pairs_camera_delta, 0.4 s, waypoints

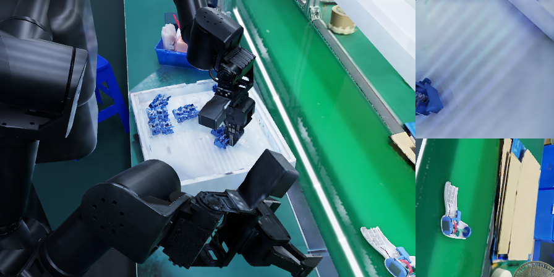R 146 151 688, 77 17 62, 42 59 -69, 107. L 65 0 1091, 1 74 67, -85 -34 40, 0. Camera 780, -1 -74 -67

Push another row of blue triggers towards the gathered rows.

L: position x=-51 y=-20 z=+24 rotation rx=+0.0 ry=-1.9 rz=-1.3
